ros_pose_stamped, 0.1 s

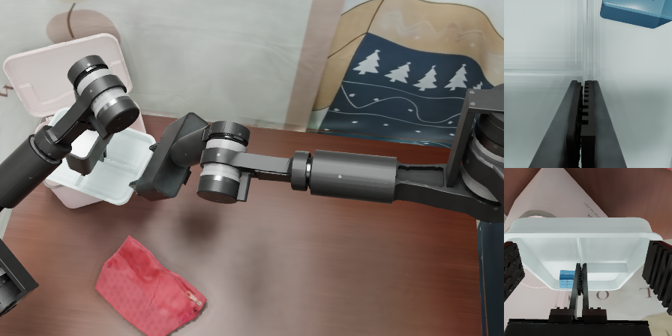R 481 196 202, 16 59 -79, -97 25 -1, 74. L 517 303 169, 4 22 -98, 97 -24 -1, 2. Camera 70 -43 1045, 46 5 -89, 11 -99 0
right_pose: {position: {x: 0.4812, y: 0.1955, z: 0.2023}, orientation: {x: -0.581, y: 0.747, z: 0.192, w: 0.258}}
right_gripper: {position: 0.0737}
left_pose: {position: {x: 0.5167, y: 0.3026, z: 0.1689}, orientation: {x: -0.783, y: -0.612, z: -0.084, w: 0.072}}
left_gripper: {position: 0.0018}

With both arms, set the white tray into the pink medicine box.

right_pose: {position: {x: 0.4718, y: 0.1430, z: 0.2095}, orientation: {x: -0.577, y: 0.750, z: 0.192, w: 0.259}}
right_gripper: {position: 0.0797}
left_pose: {position: {x: 0.5191, y: 0.3005, z: 0.1699}, orientation: {x: -0.784, y: -0.611, z: -0.086, w: 0.071}}
left_gripper: {position: 0.0000}
